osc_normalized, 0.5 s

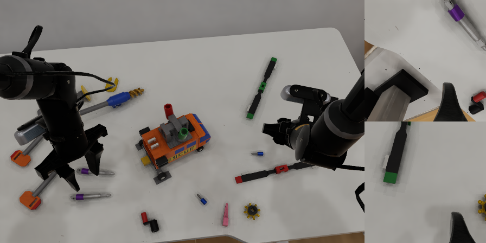R 342 -259 87, 56 -19 -81, -35 -94 -1, 36. L 276 190 115, -36 -3 -93, 68 -70 -23, 42. Camera 19 24 718, 51 -6 -86, -11 -99 0

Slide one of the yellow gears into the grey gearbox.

[-0.034, -0.201, -0.123, 0.029, 0.100, -0.157, 0.28, -0.092, 0.103, -0.041, -0.270, 0.116, 0.322, 0.30]
